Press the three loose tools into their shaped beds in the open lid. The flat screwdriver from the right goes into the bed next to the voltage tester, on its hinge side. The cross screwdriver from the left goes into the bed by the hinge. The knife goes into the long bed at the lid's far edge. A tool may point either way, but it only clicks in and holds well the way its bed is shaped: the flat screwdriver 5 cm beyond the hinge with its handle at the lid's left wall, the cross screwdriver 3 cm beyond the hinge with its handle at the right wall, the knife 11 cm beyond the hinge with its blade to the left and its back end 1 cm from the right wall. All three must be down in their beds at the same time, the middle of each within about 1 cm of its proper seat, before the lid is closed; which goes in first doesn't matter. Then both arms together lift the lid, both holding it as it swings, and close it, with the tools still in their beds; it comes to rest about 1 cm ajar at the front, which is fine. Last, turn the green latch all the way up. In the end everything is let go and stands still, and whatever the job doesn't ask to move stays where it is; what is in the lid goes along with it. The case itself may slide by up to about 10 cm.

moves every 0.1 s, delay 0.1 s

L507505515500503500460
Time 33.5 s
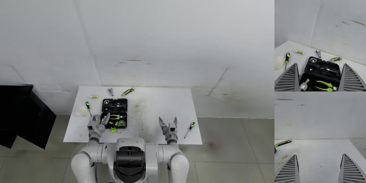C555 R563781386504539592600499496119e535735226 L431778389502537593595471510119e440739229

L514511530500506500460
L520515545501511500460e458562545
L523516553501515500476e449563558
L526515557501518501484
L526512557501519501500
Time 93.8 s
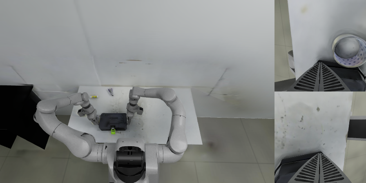C555 R482821383480592466502466406011e560705376 L414820384519595476499525597011e383672350

R521477472505488504539 L467466501500500515540
R514474465510477505516 L469458503501500517540
R494479468513470506507 L477463503501501513537
R481487475513468505500 L483473503501501508521
R472495480512467504500 L490486502500500504506
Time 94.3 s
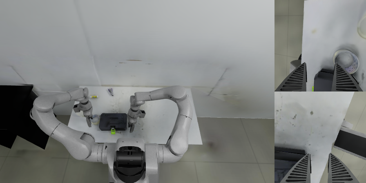C555 R484813369485595475539482410049e566695375 L402805384499597476493524597079e386662348

R469499483512466503500 L495494502e506492502
R469502484511466502500 L497499501e506495503
R471503483510465501500 L499499501
R470503484510465500500
R469503486510466499500
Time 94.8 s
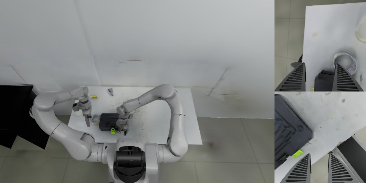C555 R470814363491599486581499442049e550690377 L400803385497597475493524597079e388659348

R468509489509466498500
R466515491508466497500
R470522497507471497500
R474528501505477497500
R483525503502488498500
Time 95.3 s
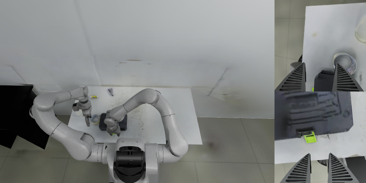C555 R454821362499600499600501493049e528691374 L400803385497597476493524597079e388659348

R488520502500496499500
R495511501
R498504499
hold
hold
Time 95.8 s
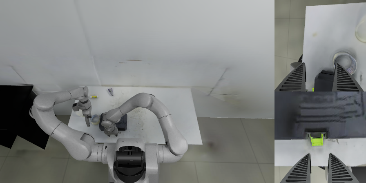C555 R450828363500600500600500500049e522698372 L400803385497597476493524597079e388659348

hold
R499507510
R496514519
R496515517
R496512511
R498508505
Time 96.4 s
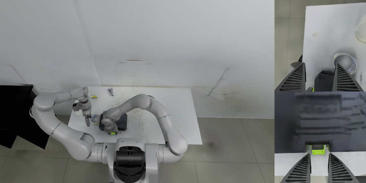C555 R449832369500600500600500500049e522701371 L400803385497597476493524597079e388659348

R499505501
R500503499e495498498
Re496497498
hold
hold
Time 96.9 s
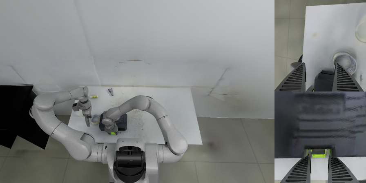C555 R449835370501600500600499501049e520703371 L400803385497597476493524597079e388659348

hold
hold
hold
R499500500500500500495
R500500500500500500495
R500500500500500500495
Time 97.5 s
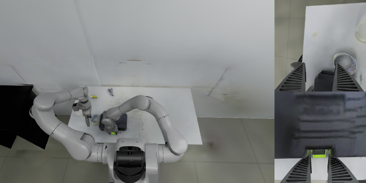C555 R448834370501600500600499500045e520702371 L400803385497597476493524597079e388659348

R500500500500500500495
R500500500500500500495
R500500500500500500495
R500500500500500500495
R500500500500500500495
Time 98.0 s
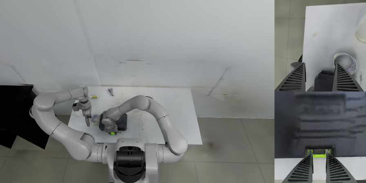C555 R448834370501600500600499500035e520702371 L400803385497597476493524597079e388659348

R501500500500500499495
R501500500500500499495
R501500500500500500495
R500498499500500500508
R500495498
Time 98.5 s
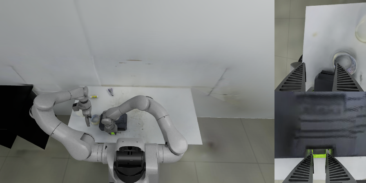C555 R448834370501600500600499500034e520702371 L400803385497597476493524597079e388659348

R499491497
R498487498
R498485500
R498484503
R498485505
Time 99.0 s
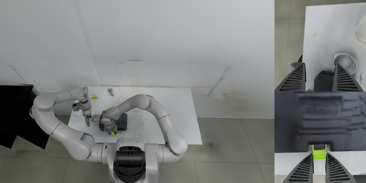C555 R449830368501600499600499501034e520699371 L400803385497597476493524597079e388659348

R498487507
R499492505
R499495503
R499497502
R498498501
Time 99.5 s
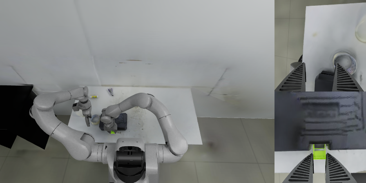C555 R449826370501600500600499500034e521697371 L400803385497597476493524597079e388659348

R498499501
R498498501
R498499501
hold
hold
R499500500500500500514
R500500500500500500511
R500500499500500500506
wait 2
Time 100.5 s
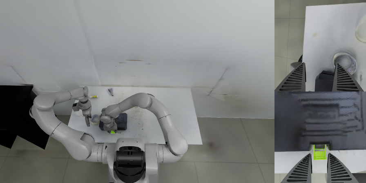C555 R448826370501600500600499500044e521697371 L400803385497597476493524597079e388659348

hold
R500507490
R500514481
R501516479
R503515484
R503511492
R503507497
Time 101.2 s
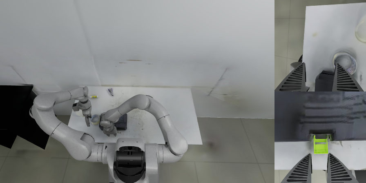C555 R447831364501600500600499500044e519699370 L400803385497597476493524597079e388659348

R502504500
R502503500
R502503500
R502503500
R502503500
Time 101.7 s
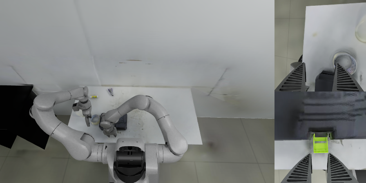C555 R448832363501600500600499500044e519699370 L400803385497597476493524597079e388659348

R501501500
hold
hold
R501500501500500500460
R501500500500500500460
R500500500500500500476
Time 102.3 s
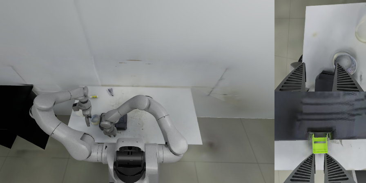C555 R448832363501600500600499500012e519700370 L400803385497597476493524597079e388659348

hold
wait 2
R501500505
R501500510
R501496508
R501492504
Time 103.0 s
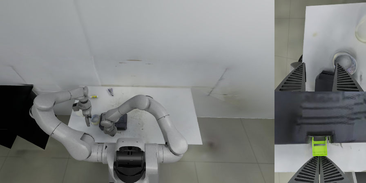C555 R448832365501600499600499500000e520699370 L400803385497597476493524597079e388659348

R500488504
R499486506
R499484508
R499483509
R499483512
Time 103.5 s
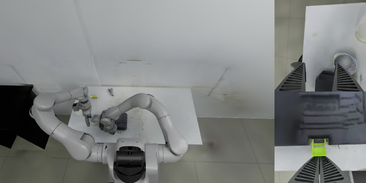C555 R449827368501600500600499500000e521697371 L400803385497597476493524597079e388659348

R498483513
R498486515
R498489515
R498493514
R498495513
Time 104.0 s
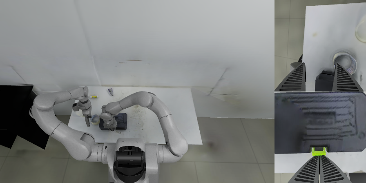C555 R449821374501600499600499500000e523694372 L400803385497597476493524597079e388659348

R498498508e499496499
R499499504e499495499
R500498496
R500497488
R499494484
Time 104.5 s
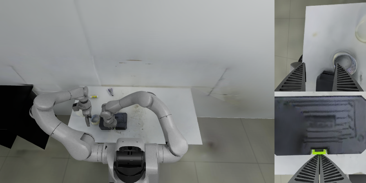C555 R449820375501600500600499500000e522693372 L400803385497597476493524597079e388659348

R497491483
R498494490
R498497497
R497498500
R497498499
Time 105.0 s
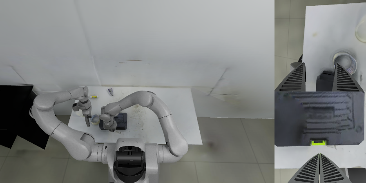C555 R449819370501600500600499500000e522690371 L400803385497597476493524597079e388659348

R498498499
R498498499
R498498499
R498499499
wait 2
R500494496500500501540
R500489493500500501540
R501484494500500500540
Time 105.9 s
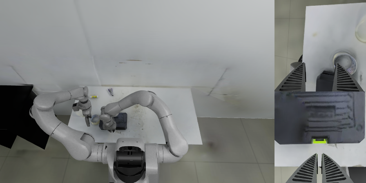C555 R448816368500600499600500500034e522688371 L400803385497597476493524597079e388659348

R501482495500500500540
R502482496500500500537
R502484498500500499521
R502490501501500499507
R502496501
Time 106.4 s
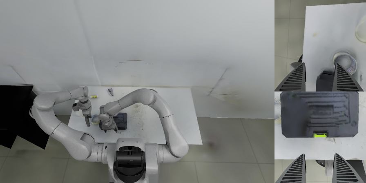C555 R448809366500600499600500501079e523683371 L400803385497597476493524597079e388659348

R502499501
hold
hold
hold
hold
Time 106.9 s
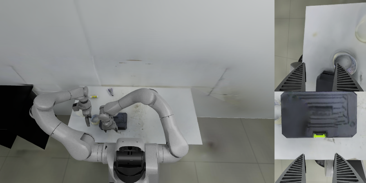C555 R448809366501600500600499501080e523682371 L400803385497597476493524597079e388659348

hold
hold
hold
hold
hold
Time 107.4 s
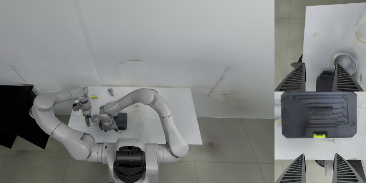C555 R448809366501600500600499501080e523682371 L400803385497597476493524597079e388659348

hold
hold
hold
hold
hold
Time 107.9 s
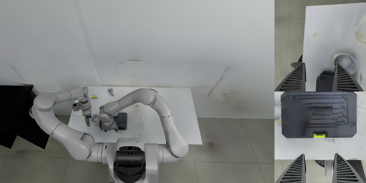C555 R448809366501600500600499501080e523682371 L400803385497597476493524597079e388659348

done
